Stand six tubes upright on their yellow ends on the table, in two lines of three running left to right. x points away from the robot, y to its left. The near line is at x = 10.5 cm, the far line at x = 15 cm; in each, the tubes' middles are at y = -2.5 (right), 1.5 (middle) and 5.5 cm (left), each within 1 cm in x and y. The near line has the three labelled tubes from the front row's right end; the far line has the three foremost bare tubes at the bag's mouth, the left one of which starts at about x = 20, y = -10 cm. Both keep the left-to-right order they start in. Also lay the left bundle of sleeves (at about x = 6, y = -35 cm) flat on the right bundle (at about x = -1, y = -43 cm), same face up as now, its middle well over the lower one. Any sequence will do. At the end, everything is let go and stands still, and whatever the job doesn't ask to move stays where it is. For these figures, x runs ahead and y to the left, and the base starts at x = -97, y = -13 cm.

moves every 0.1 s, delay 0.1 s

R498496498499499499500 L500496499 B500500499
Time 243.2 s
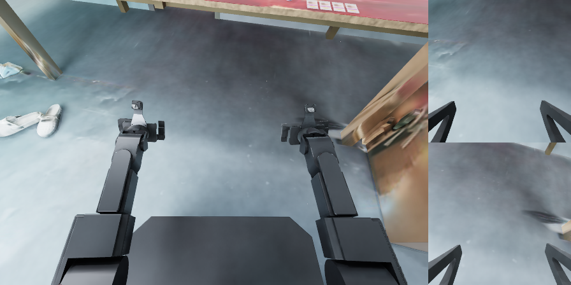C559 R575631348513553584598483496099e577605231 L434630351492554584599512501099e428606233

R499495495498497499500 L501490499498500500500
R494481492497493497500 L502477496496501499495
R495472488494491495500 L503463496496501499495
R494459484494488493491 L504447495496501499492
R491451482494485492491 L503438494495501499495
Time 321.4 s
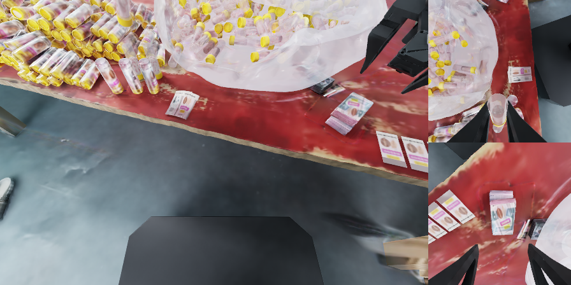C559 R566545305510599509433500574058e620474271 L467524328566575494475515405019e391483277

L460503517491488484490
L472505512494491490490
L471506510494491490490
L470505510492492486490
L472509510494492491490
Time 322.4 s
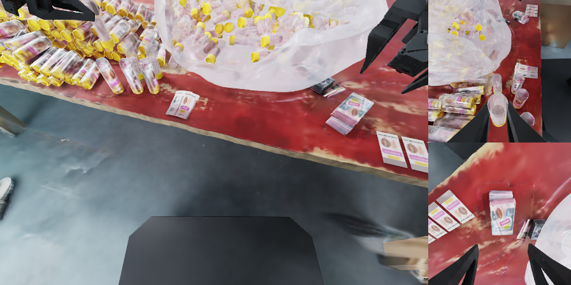C559 R566545305510599509433500574058e620474271 L449537336587550497497500400019e382502274

L495518498499498496490
L494519497
L494517498
L495517498
L495514497
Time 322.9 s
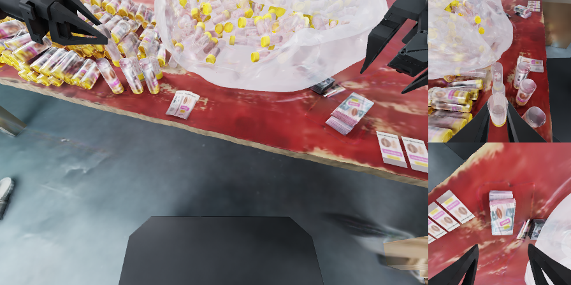C559 R566545305510599509433500574058e620474271 L449547336588547498498500400019e381511275

L495509498
L495509499
L495510498
L495510498
L495507499
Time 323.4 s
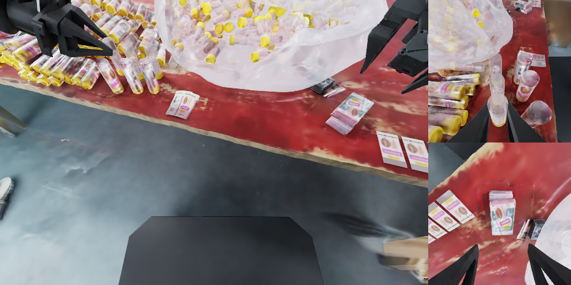C559 R566545305510599509433500574058e620474271 L449552336588547498498500400019e380515274

L496507499
L496509499
L496507499
L497504499
L496502499
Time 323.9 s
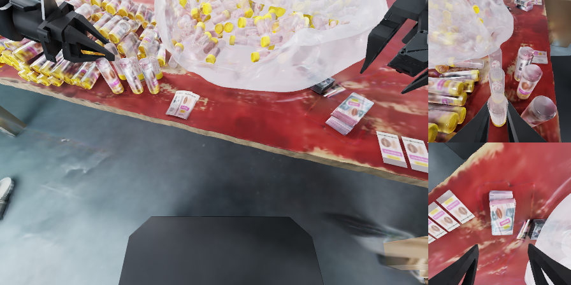C559 R566545305510599509433500574058e620474271 L449554336588547498498500400019e380517274

L496502499
L497502499
L497502499
L497502499
L497502499
L497502499
L497502499
L498502499
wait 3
L500501500500500501515
L500501500500500501515
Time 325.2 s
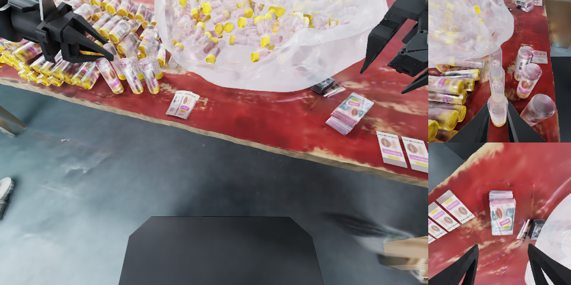C559 R566545305510599509433500574058e620474271 L448554336589546499499500400019e380517274

L500500500500500500513
hold
hold
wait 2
L498494500
L497489500
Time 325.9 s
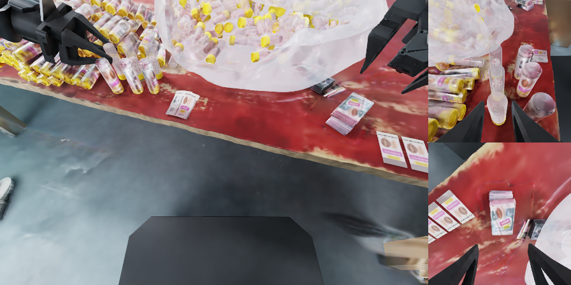C559 R566545305510599509433500574058e620474271 L448555336588547499499499400032e380516273

L489476499
L482464499
L475470496
L476483493
L480491492
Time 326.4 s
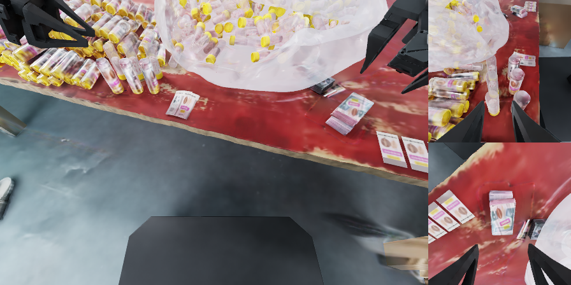C559 R566545305510599509433500574058e620474271 L441544333588547498498500400032e378509270

L487492495
L490489497
L490490497
L490492497
L492492498
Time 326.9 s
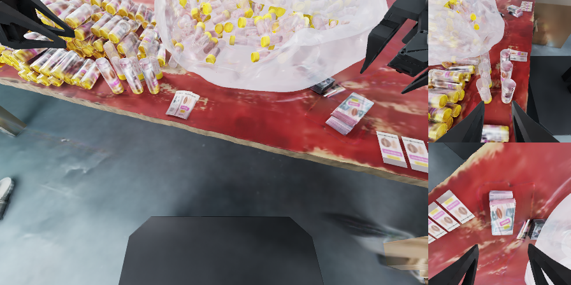C559 R566545305510599509433500574058e620474271 L435542329588547498498499400032e376507266

L493492498
L495493499
L495493500
L494493499
L494493500
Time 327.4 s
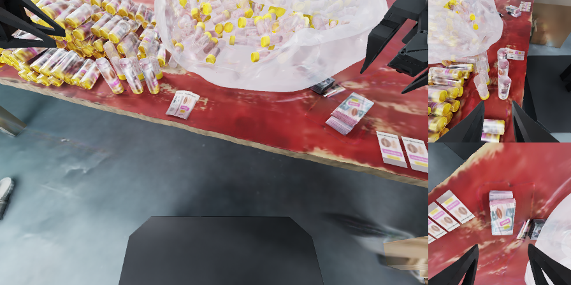C559 R566545305510599509433500574058e620474271 L433541328588547498498499400032e375506264

L496494501
L498495502
L499495502
L499495502
L499495502
L499497502
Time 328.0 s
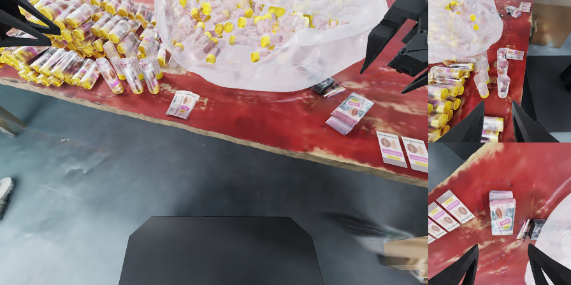C559 R566545305510599509433500574058e620474271 L432540327588547498499499400032e375506264

hold
hold
hold
hold
hold
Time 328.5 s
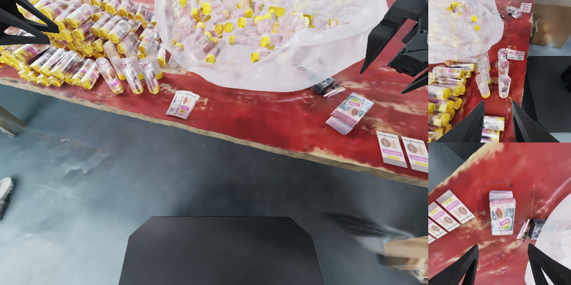C559 R566545305510599509433500574058e620474271 L432540328588547499499499400032e375506263

hold
hold
hold
hold
hold
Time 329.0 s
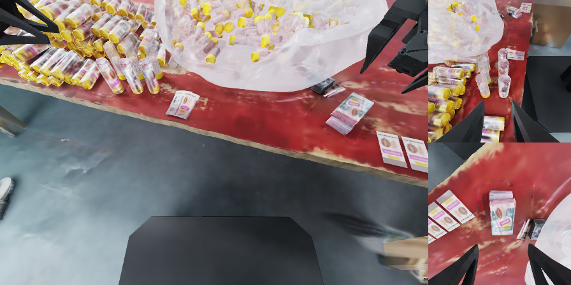C559 R566545305510599509433500574058e620474271 L431540328588547499499499400032e375506263

hold
hold
hold
hold
hold
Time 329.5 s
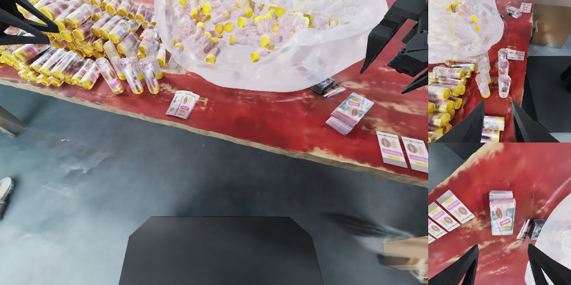C559 R566545305510599509433500574058e620474271 L431540328588547499499499400032e375506263

done
